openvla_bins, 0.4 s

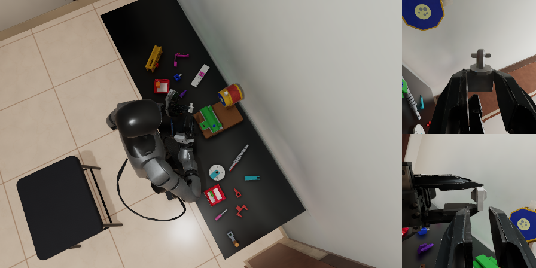R -53 -71 1140, 9 -99 -12, 93 13 -35, 18. L -51 -112 1137, 94 -2 -35, -35 -8 -93, 26. Camera 1257, 0 -28 -96

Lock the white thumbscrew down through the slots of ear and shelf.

129 122 127 128 129 128 57 128 128 128 128 128 128 0
